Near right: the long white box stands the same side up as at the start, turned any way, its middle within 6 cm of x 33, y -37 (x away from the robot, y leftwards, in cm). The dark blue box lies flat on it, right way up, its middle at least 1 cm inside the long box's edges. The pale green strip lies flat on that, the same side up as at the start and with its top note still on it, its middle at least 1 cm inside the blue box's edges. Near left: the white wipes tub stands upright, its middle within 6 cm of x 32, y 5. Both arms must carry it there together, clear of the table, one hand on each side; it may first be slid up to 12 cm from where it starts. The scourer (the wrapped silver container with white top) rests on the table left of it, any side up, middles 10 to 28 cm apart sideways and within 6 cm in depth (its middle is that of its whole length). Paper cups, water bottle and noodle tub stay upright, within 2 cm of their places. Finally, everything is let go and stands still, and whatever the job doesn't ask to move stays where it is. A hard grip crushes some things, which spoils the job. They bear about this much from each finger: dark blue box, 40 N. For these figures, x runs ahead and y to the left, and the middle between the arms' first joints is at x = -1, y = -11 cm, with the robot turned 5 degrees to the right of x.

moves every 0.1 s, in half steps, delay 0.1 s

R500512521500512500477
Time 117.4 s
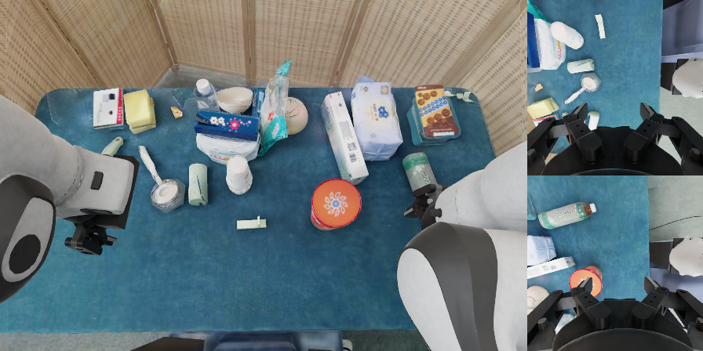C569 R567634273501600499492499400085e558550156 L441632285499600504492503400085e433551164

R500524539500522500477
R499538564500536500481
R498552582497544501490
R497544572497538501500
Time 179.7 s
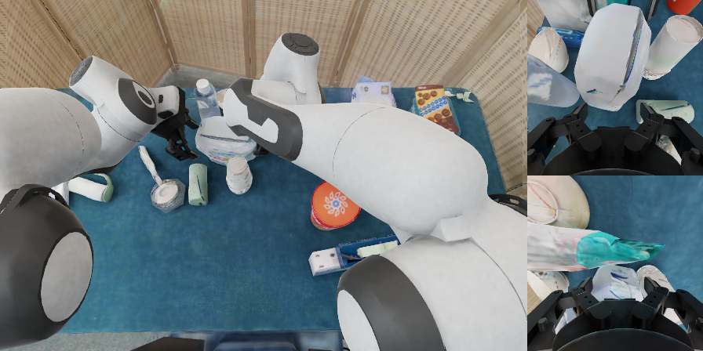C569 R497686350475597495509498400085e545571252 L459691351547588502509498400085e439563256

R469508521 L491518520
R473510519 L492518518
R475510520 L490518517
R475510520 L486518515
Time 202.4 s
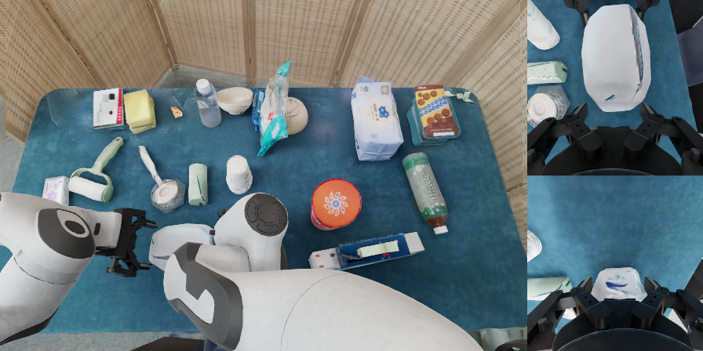C569 R476690280465594499502500400085e543548217 L436688280546589499498499400085e431542208

R586384492499502490500 L475390520503504502500
R602390488499502481500 L480406535506512506500
R618408483499504474500 L480428542506518510500
R628422480500506472500 L480458546504524514500
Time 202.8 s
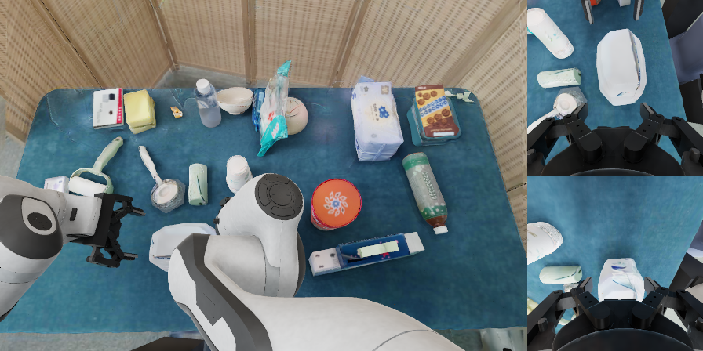C569 R480675281466594499505501400085e547544206 L435675285545589500494503400085e431542198

R632430480498508471500 L481480549504526514500
R632436480498510471500 L481494552501528514500
R634436481498510471500 L481510552501530514500
R634436481498510471500 L478520554501532514500
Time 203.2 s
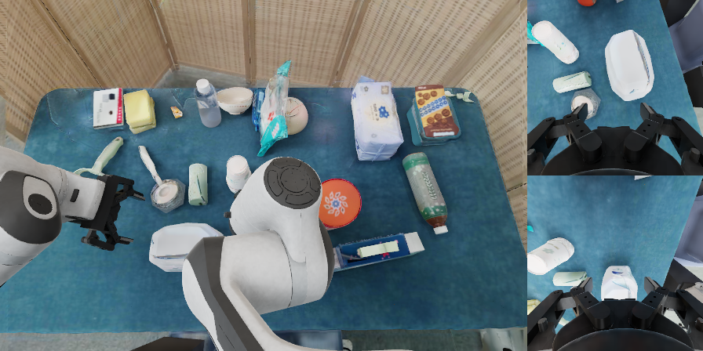C569 R492662281476597500506501400085e552542191 L435669293538593498480507402085e432542200

R634436481498510471500 L477528556503534515500
R631436482498512471500 L474532561504534516500
R628436482498512471500 L473532563505534519500
R626436483498512471500 L472532564506534517500
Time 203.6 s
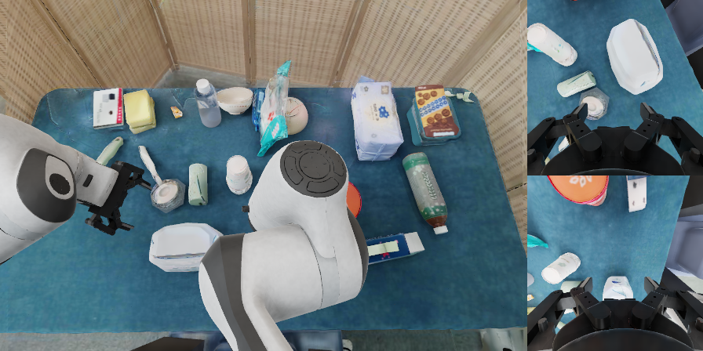C569 R502654281484599500507501400085e554543181 L435671299532595495466507406085e433542207

R622436485498512471500 L472534572507538520500
R619436486498512471500 L469536581508544521500
R599456486499512478500 L469538589509548524500
R578474485498512483500 L469540593511548525500
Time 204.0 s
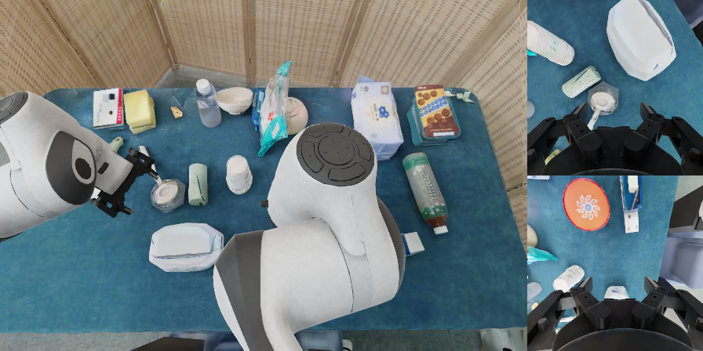C569 R514643281494600501507501400085e555544173 L435674310521598495445507417085e434544217

R562492485496512486500 L470534571508534518500
R554500483495512488500 L470534563506532517500
R553502485495512488500 L468530558504530516500
R552502486495512488500 L466528559504530516500
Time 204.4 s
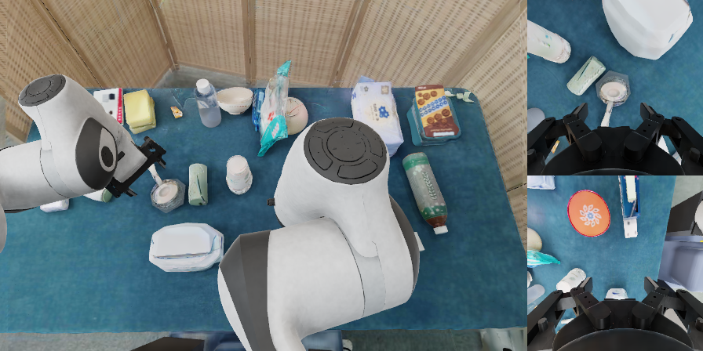C569 R516642281496600501506501400085e555545171 L435677319511599496430505428085e435546225

R544502488498510492500 L467524548505522512500
R530500492499506495500 L469522542503518511500
R517502491 L467522536503516511500
R507504492 L466520534503516511500
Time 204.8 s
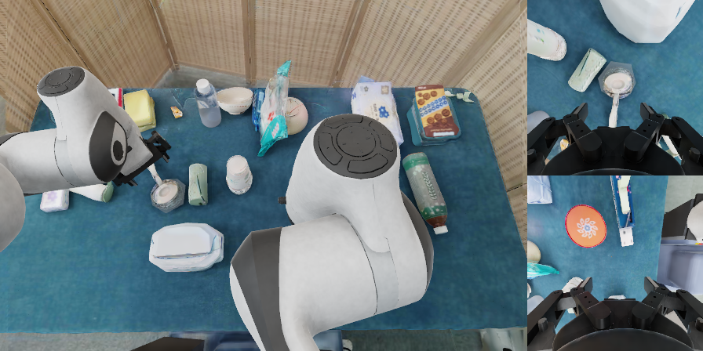C569 R521642280500600499502499400085e555545170 L435679324506600497423503436085e435547230

R501504494 L467518532504516509500
R498502496 L468518530504514509500
R496502500 L468518530502514508500
R495500501 L468518530502512508500
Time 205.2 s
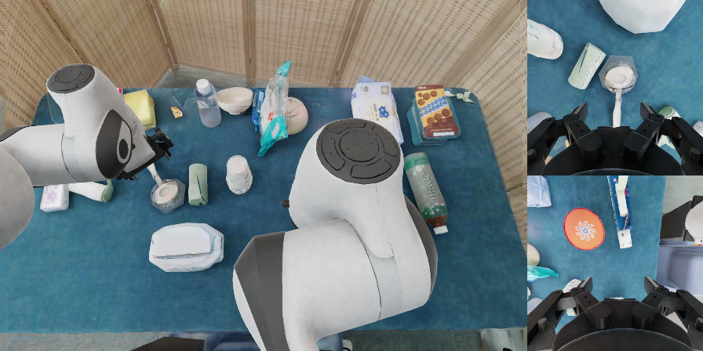C569 R522642279500600499501499400085e555545169 L435679327503600499419502441085e436548232

R495502501 L469516526502510508500
R495502501 L467516520501506505500
R495502501 L469514514501504505500
R495502501 L468512511
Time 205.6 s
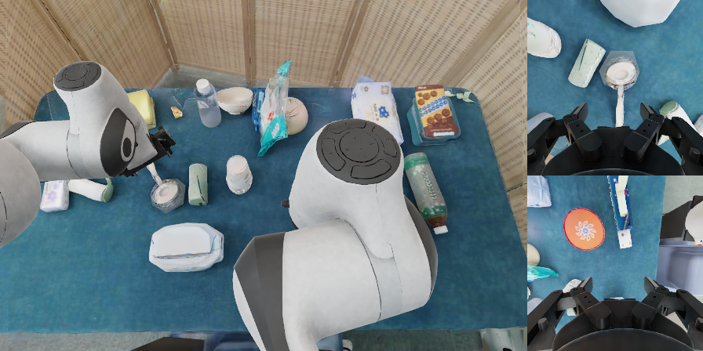C569 R522642279500600499501499400085e555545169 L435680329502600500417501444085e436549234

R496502502 L468510511
R496502502 L469510510
L470510508
L474508505
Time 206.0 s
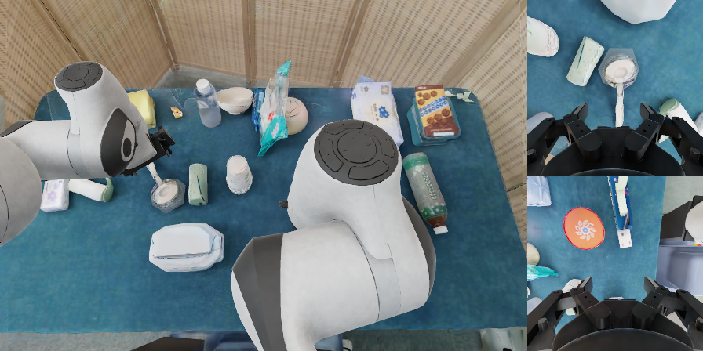C569 R522642279500600499502499400085e555545169 L434681330501600500417501445085e436549234

L482506503
L492502502
hold
L504496500
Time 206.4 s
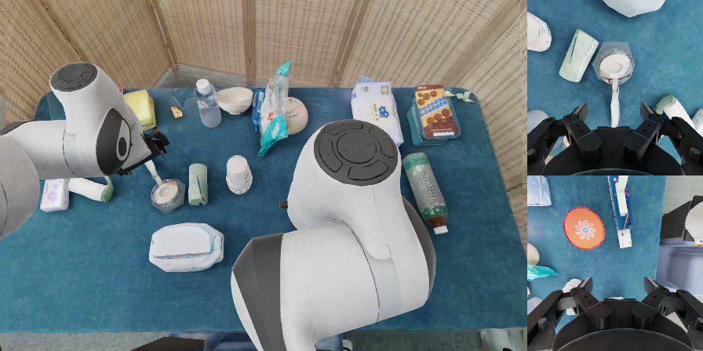C569 R522642279500600499502499400085e555545169 L430682331500600500417500445085e435550236

L505496499
L504498498
L505498496
L505498496
L505498496
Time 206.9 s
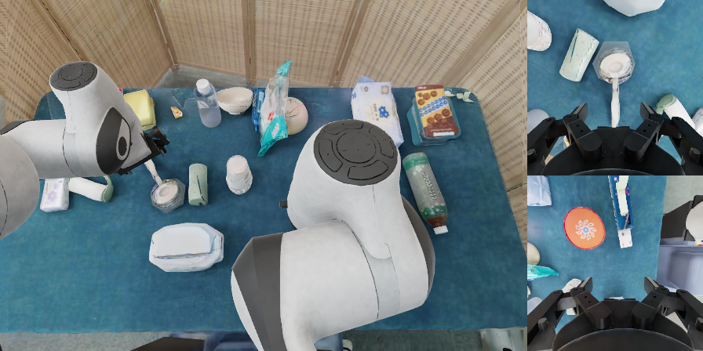C569 R522642279500600500502500400085e555545169 L430682331500600500417500445085e435550236

L504498498
L502498497
L502498497
L502498497
L501520494498500499461
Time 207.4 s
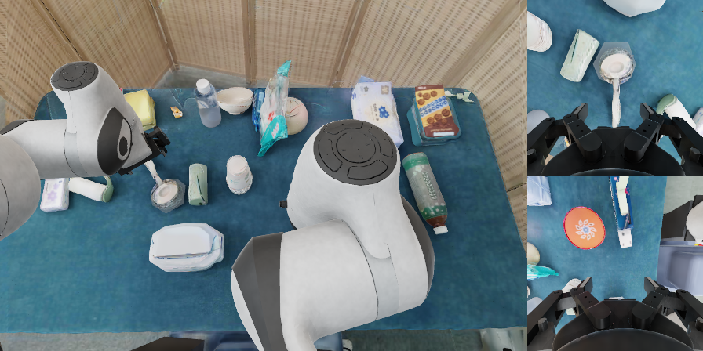C569 R522643279500600500502500400085e555545170 L431682331500600500416500445085e436550236

L500540493498500499461
L500562493498500499465
L499576495498500499474
L499578497499500497483
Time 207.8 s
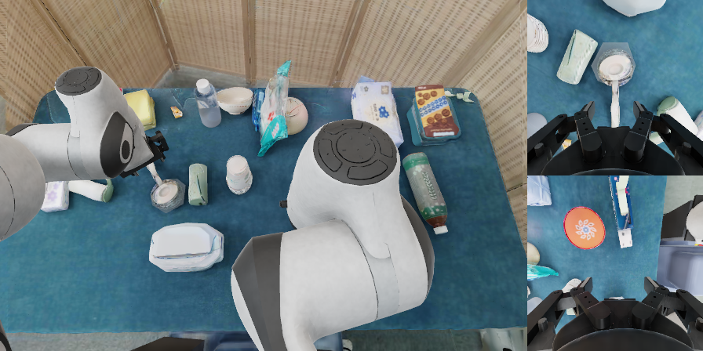C569 R522643279500600500502500400085e555545170 L431687330499600499416499445054e436551239

L500568500501500498491
L501556503
L501544503
L501536503
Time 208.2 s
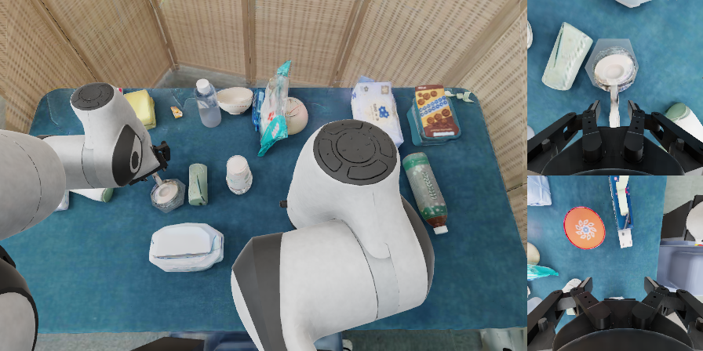C569 R522643279500600500502500400085e555545170 L431694329499600499416498446046e436554243

L498532503
L498530503
L498530503
L500530504
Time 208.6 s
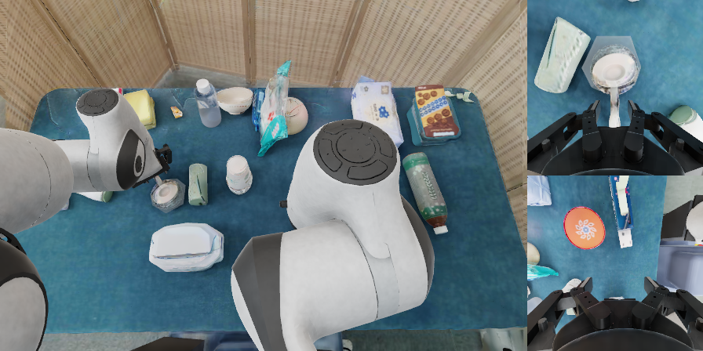C569 R522643279500600500502500400085e555545170 L431698329498600499416498446046e436555246

L500524504
L500518504
L500514504
L500510504
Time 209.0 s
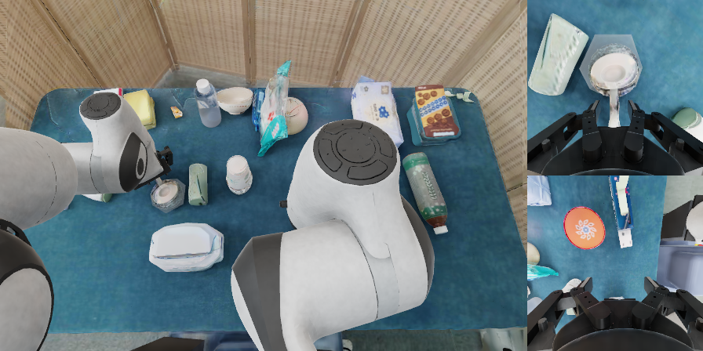C569 R522643279500600500502500400085e555545170 L431700329499600499416498446046e436556247

L500508504
L500506504
L501504503
hold
